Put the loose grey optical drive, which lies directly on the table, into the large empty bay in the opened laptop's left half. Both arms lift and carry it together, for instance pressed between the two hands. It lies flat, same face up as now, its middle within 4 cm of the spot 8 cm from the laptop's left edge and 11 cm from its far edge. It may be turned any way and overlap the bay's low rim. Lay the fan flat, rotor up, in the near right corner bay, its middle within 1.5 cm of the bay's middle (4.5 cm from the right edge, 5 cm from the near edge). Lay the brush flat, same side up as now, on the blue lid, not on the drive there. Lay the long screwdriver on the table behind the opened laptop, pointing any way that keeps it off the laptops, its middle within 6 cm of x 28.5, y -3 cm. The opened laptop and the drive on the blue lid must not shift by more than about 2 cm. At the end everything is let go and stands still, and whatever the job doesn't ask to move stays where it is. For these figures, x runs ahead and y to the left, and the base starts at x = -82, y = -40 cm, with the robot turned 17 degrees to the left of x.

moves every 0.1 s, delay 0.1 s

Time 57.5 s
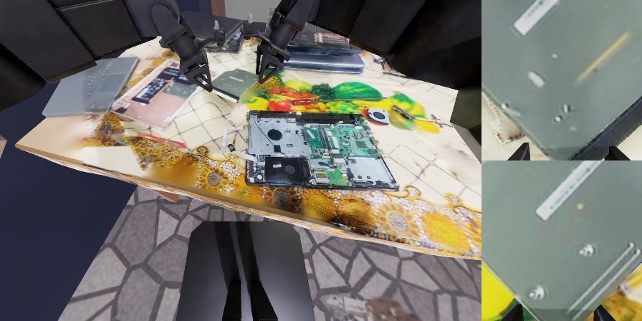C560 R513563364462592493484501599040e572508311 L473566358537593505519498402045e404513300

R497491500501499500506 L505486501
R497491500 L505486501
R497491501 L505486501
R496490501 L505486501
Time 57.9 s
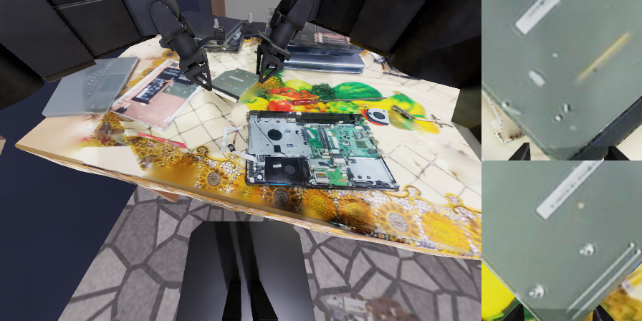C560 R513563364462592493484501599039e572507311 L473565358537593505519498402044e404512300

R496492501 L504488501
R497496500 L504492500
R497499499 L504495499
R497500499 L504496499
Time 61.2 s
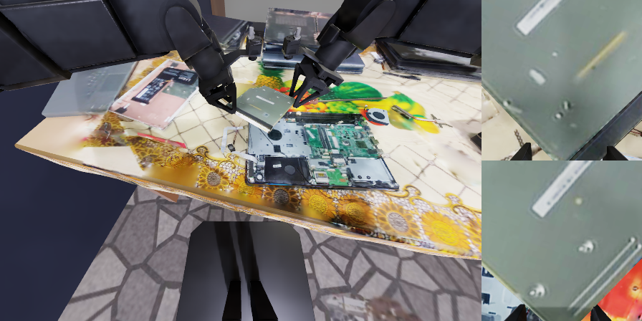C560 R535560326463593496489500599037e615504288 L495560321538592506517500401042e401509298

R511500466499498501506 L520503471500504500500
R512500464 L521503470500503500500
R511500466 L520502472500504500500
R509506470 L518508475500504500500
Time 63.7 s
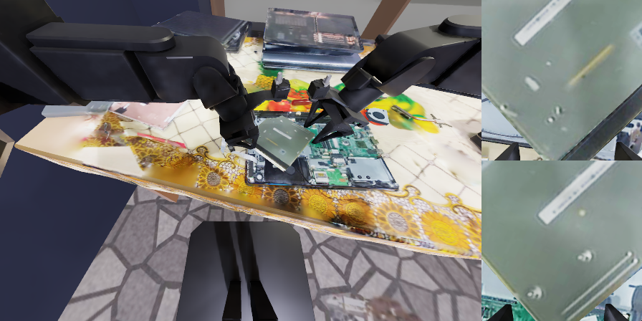C560 R543569309460592494487500599053e627510276 L504568305540591505511500401057e407514302

R503502501 L496504502
R502502501 L497504501
R502501501 L498503501
L499501501
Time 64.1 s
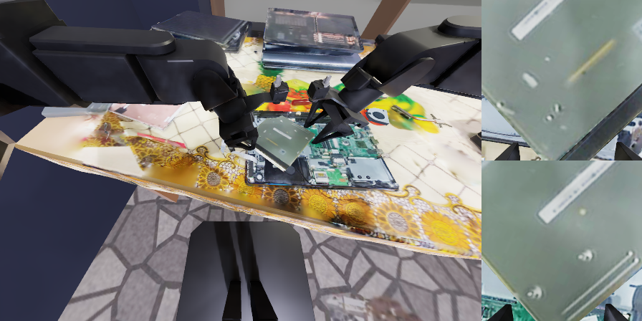C560 R543569309461592494487500599053e627510276 L504569305539592504511499401057e407514302

L499500502
L499500502
hold
hold
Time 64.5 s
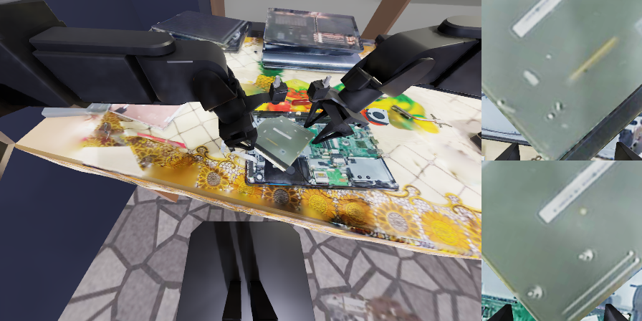C560 R543569309461592494487501599053e627509275 L503570305539592504512499401057e406513301

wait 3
R502492500 L498491500
R504483500 L496482500
R513467503501501500500 L488468499
R520456507502502500500 L482454500
R529468513502506500500 L473463501
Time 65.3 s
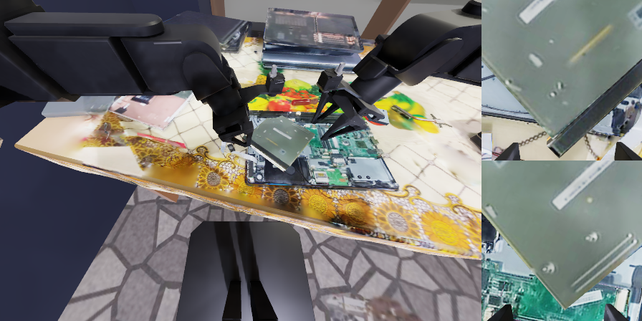C560 R549558309462592494488501599053e630506271 L497559306538592504513498401057e400510297

R533486516502508500500 L469478498502501500500
R534494515500509500500 L466487494
R534496515500510500511 L467490496
R534498516500510499511 L466490497501500500500
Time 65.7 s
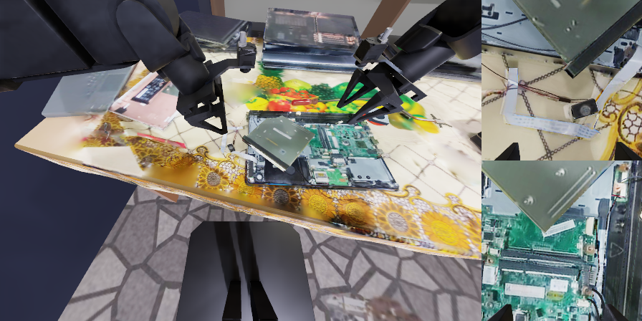C560 R563556315462592499499500600060e634504263 L483555306537593503513498401057e389506286

R536499516500510499506 L465491497
R535499516500510499516 L466491498501501501500
R536499516500510499515 L465491499e479492469
R535499516500510499508 L467491501e481492469
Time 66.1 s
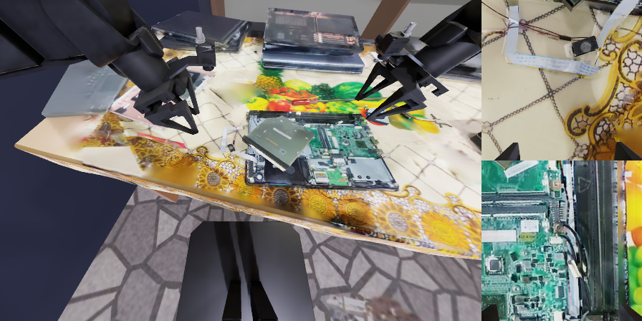C560 R575556319464593503510500600076e636505259 L470553304536593502510499400057e380506276

R535499517500510500500 L465493503
R536498516500509500500 L467494502499498501500
R536499517500510499500 L468493502
R522499511500507500500 L482494503
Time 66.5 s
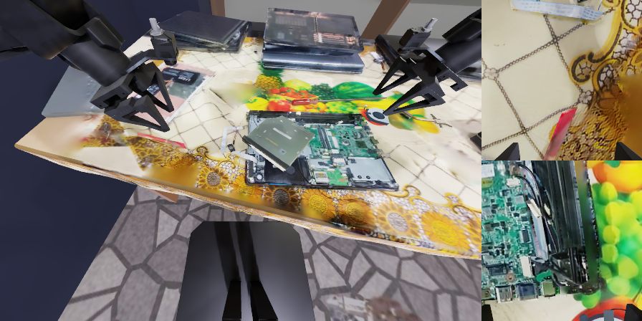C560 R590557326466594508523500597076e637505256 L456552305534594502511499401057e374505265

R519498509500506500500 L489496502
R519498508500505500500 L493496500e498491493
R521499510500506500500 L492496500e498490492
R518499508500506500500 L491495501
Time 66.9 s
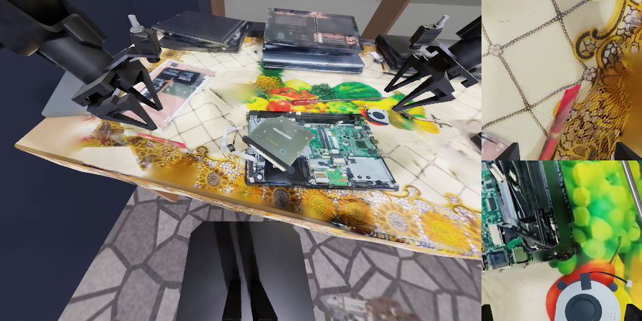C560 R596557328466594510529500596076e637505256 L452551305534594503511499401057e372504261

R514499506500504500500e498492501 L495497500
R509499503e498492501 L497497500
R509498504500502498500 L499497500
R506498505500502499500 L501497500
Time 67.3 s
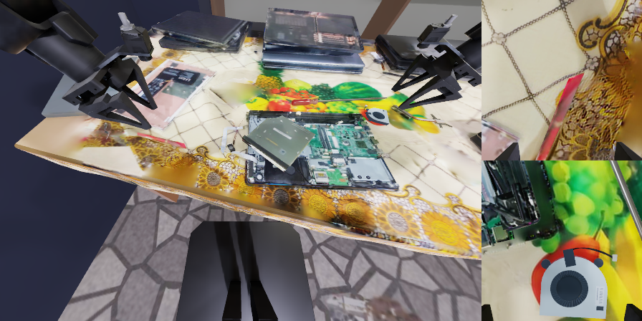C560 R601557330467594511533501594076e637503256 L451551305534594503512499401057e371502260

R506497505 L501497500e502490499
R506497505501502500500 L501497500e502489499
R505498505 L500497500
R504498504500501500500 L502499500
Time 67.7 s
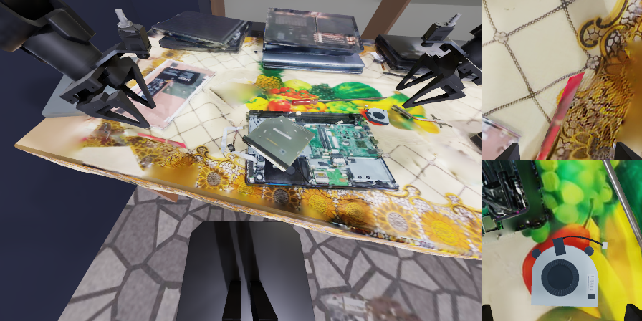C560 R604557331468594512536500593076e637503256 L450550305534594503512499401057e372501259

R502498504 L502499500
R499498503
R497498501
R497498501
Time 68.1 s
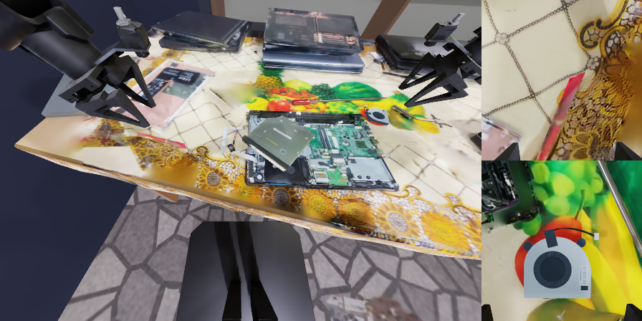C560 R606557331468594512537500593076e637503256 L450551305535594503512499401057e372500259

R497498501
R497498501
R498498501
R498498501
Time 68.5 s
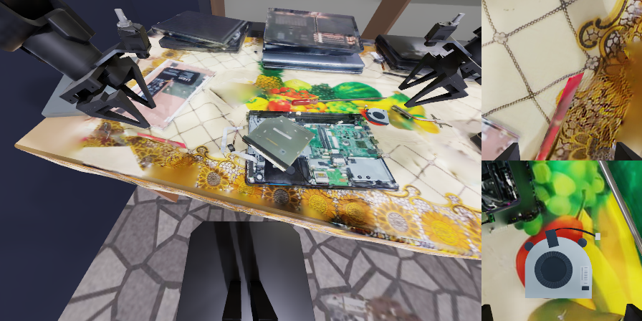C560 R605557331468594512537501593076e637503256 L450551305535594503512499401057e372500259

hold
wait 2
R499507500
R499515500
R499527498
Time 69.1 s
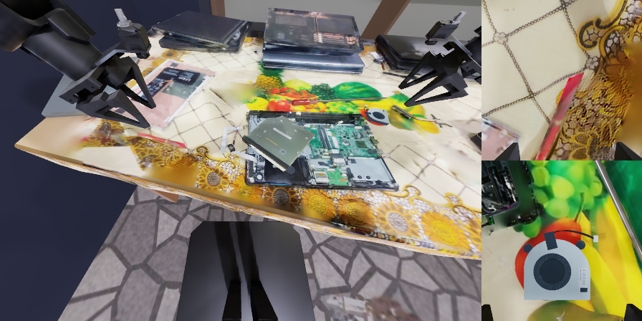C560 R606560332468594513537499593076e637504256 L450551305535594503512499401057e372500259

R497535497499501499500
R497531497
R494524496
R496518498
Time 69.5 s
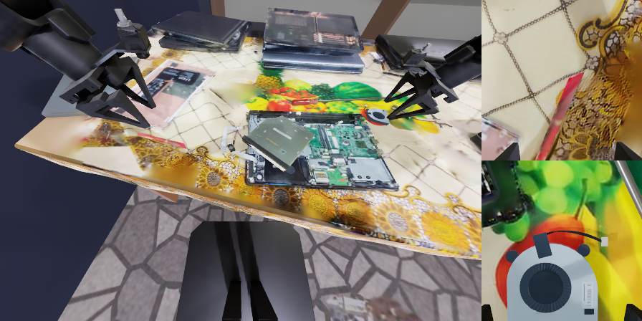C560 R605571332469594513538500592076e637508257 L450551305535594503512499401057e372500259

R496517498
R497513498
R497509497
R498506498
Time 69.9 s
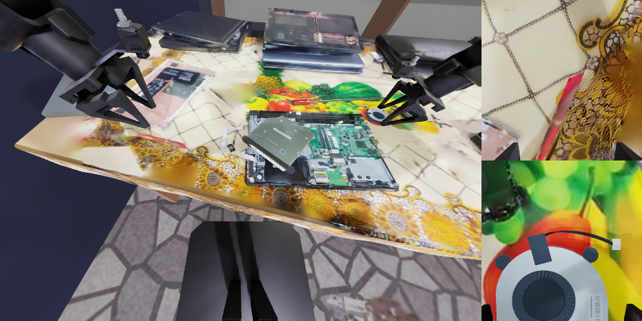C560 R606574332469594513538500592077e637509257 L450551305535594503512499401057e372500259

R498508498
R498508497499499500472
R499508497499499500472
R500507497499500499485
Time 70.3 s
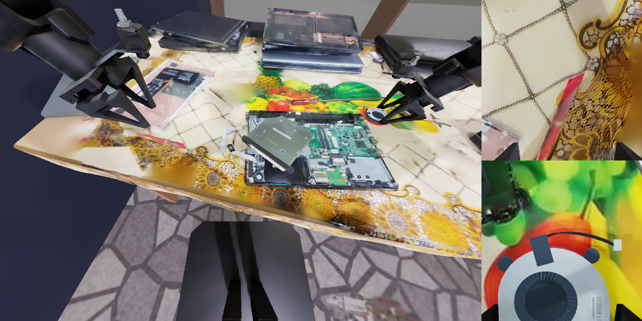C560 R605574332468594514537499593060e637509257 L450551305535594503512499401057e372500259

R500507497499500499491
R500506497499500499491
R500506497499499499491
R499497497
R499487497
R499470498
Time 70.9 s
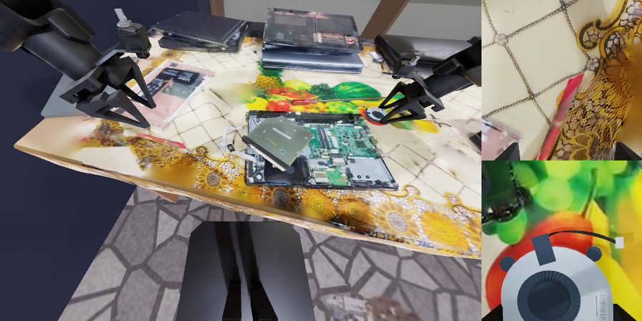C560 R605571331468594512538501593059e637507257 L450551305535594503512499401057e372500259

R497455500
R498461501
R498473500
R498489498
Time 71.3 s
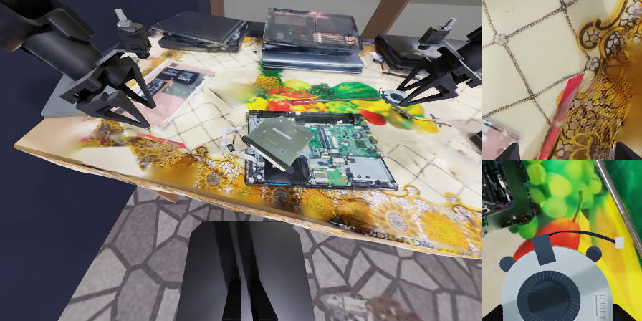C560 R605557332468594513538500593059e637504256 L450551305535594503512499401057e372500259

R498496500
R498501499
R499501499
R499501499
R499501499
R499501499
hold
R499501499
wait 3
R495501492
R491502484500498500490
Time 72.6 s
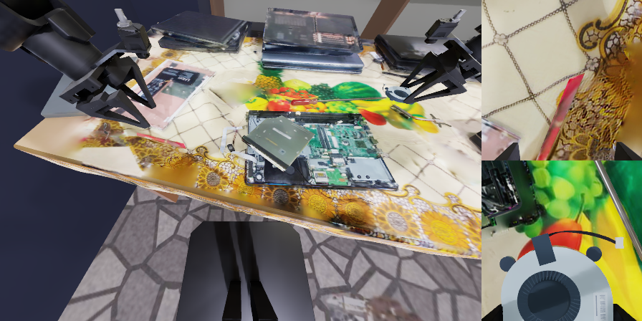C560 R603556331468594513537500593059e638503254 L450551305535594503512499401057e372500259

R486504473500495500490
R485504468500495500490
R484503469500494500490
R483502470501494500490
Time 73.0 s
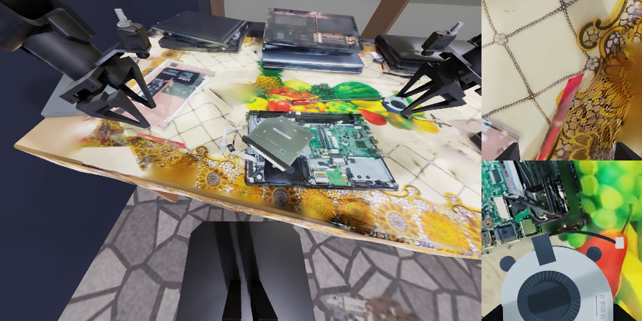C560 R597558320467594509530501595059e640504248 L450551305535594503512499401057e372500259

R482502469501494500490
R481502465501494500490
R481501466501494500490
R480500466501493501490
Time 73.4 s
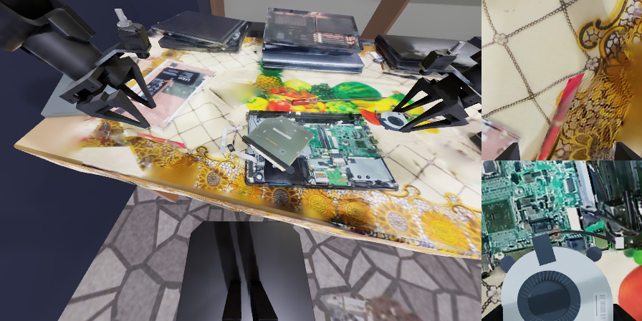C560 R590560306467594506522501598059e642506240 L450551305535594503512499401057e372500259

R481500467501494500490
R481500466501494500490
R481499466501494500490
R482499467501494500490
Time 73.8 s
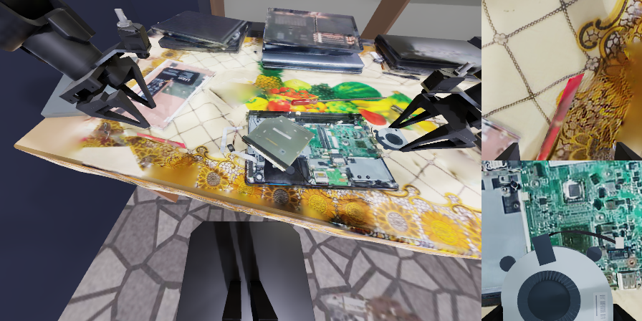C560 R583561295466594504515501599059e643507234 L450551305535594503512499401057e372500259

R488499479501496500490
R491504483501497500490
R492507484501498500490
R491508481500498501490
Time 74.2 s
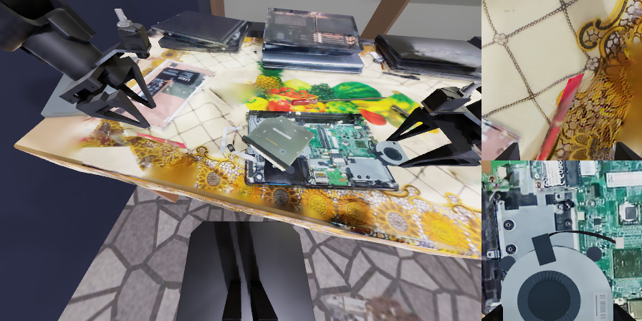C560 R578561287466594504510499600059e644507230 L450551305535594503512499401057e372500259

R494507487
R498510493
R501512498
R501512498
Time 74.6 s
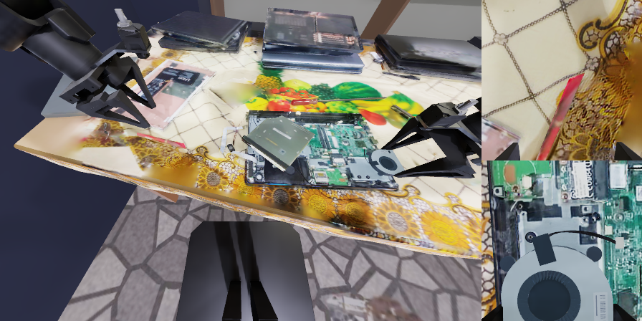C560 R576565284466594504508499600059e644508229 L450551305535594503512499401057e372500259

R501509498
R501509498
R501509499
R501509499
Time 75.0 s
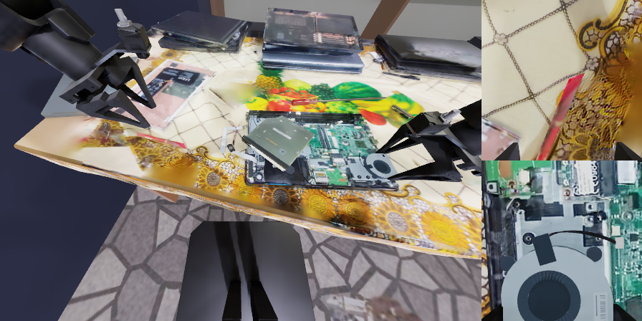C560 R576568284466594504508499600059e644508230 L450551305535594503512499401057e372500259

R501509499
R501507499
R501503499
R501502500499500500514
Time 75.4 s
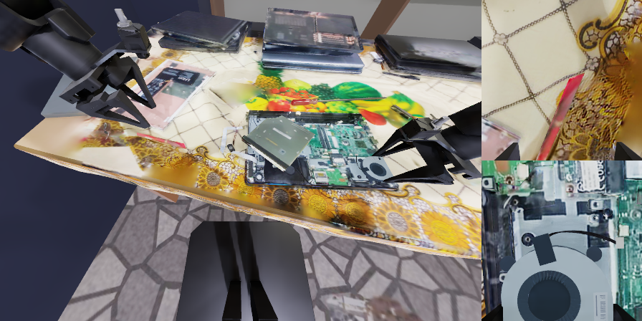C560 R576570284466594504508499600059e644508230 L450551305535594503512499401057e372500259

R501501500499500500511
R501502500499501500508
R502502501
hold
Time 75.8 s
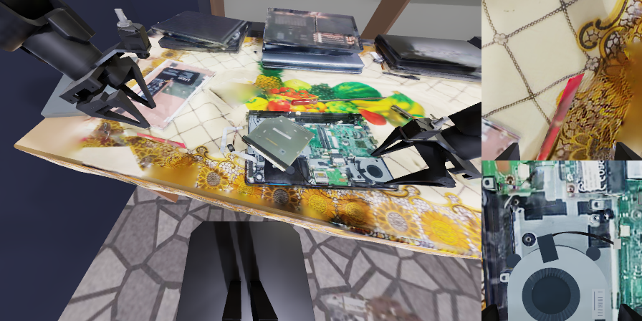C560 R576570284466594503508500600069e644508230 L450551305535594503512499401057e372500259

hold
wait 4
R501491501
R500481501
R500465503
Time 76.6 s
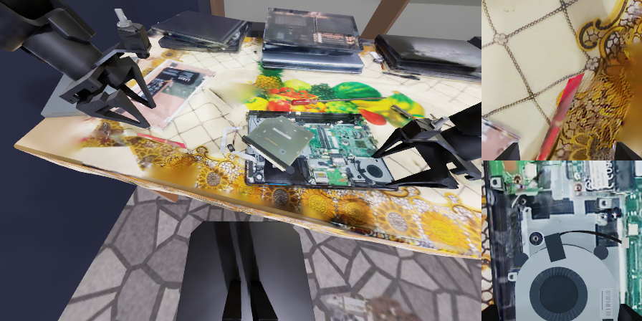C560 R577568282466594500509504600069e644508229 L450551305535594503512499401057e372500259

R500453505504499500500
R500459506505500499500
R500469505504500500500
R499483503
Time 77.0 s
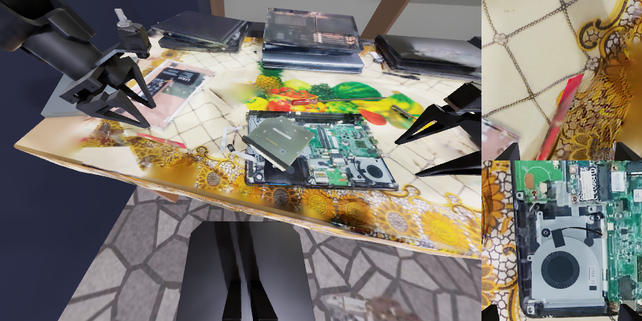C560 R577554283466594500509503600069e644507228 L450551305535594503512499401057e372500259

R500492504
R500496502
R500496502
R500497502
R500497502
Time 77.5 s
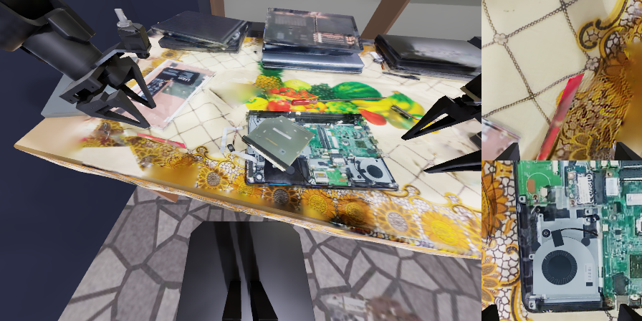C560 R577552283466594502509501600069e644507227 L450551305535594503512499401057e372500259

R500498501
hold
hold
hold
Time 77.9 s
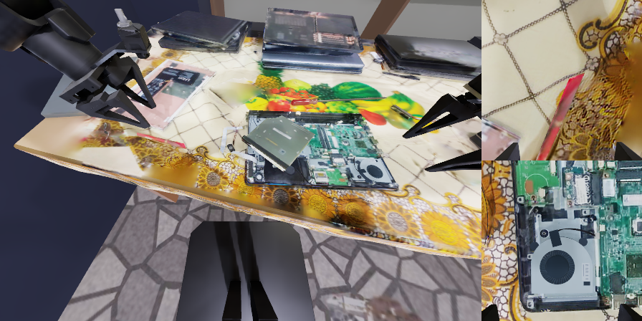C560 R577552283466594502509501600069e644507227 L450551305535594503512499401057e372500259

hold
hold
hold
hold
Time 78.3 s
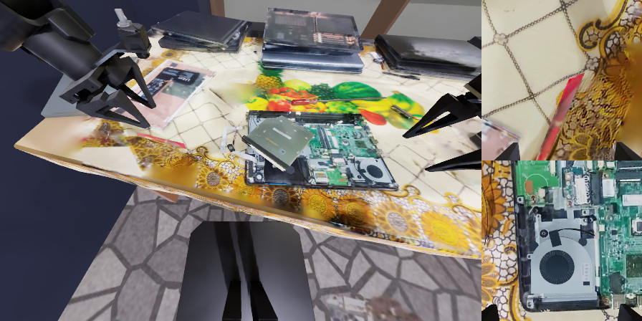C560 R577552283466594503509500600069e644507227 L450551305535594503512499401057e372500259

hold
hold
hold
hold
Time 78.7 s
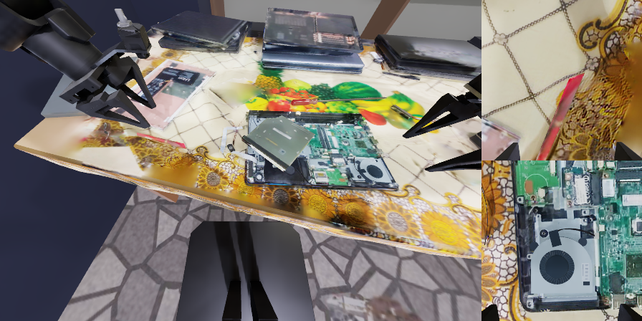C560 R577552283466594503509500600069e644507227 L450551305535594503512499401057e372500259

hold
hold
hold
hold
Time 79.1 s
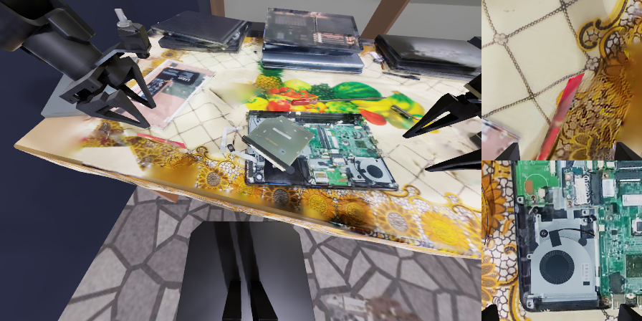C560 R577552283466594503509500600069e644507227 L450551305535594503512499401057e372500259

done
